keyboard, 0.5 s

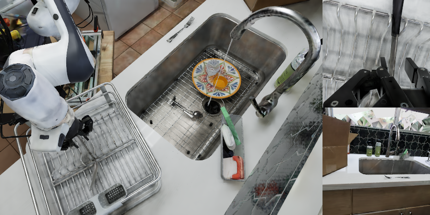R -266 651 212, 0 100 -1, 75 0 66, 35. Camera 976, 0 89 46, 100 0 0

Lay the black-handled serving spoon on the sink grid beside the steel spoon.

> f15
